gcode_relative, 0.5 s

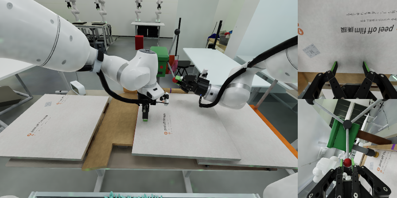R 533 -158 237, 36 92 16, 41 0 -91, 33. L 416 9 82, 1 0 -100, -100 4 -1, 82. Camera -72 8 576, 79 -3 -62, -1 -100 3

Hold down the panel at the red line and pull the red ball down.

T1 G91 G1 X-8.7 Y0.2 Z48.2 A0.9 B17.6 C0.3 S0.0
T2 G91 G1 X0.6 Y6.1 Z21.8 A-3.4 B0.4 C0.1 S82.0
